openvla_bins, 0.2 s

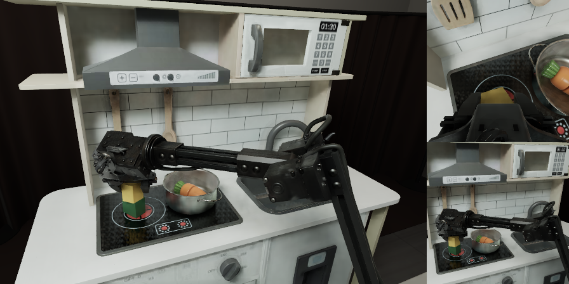R -157 86 540, -6 49 87, 100 2 5, 38. Camera 356, 3 -93 -38

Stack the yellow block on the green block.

128 128 126 127 128 127 255
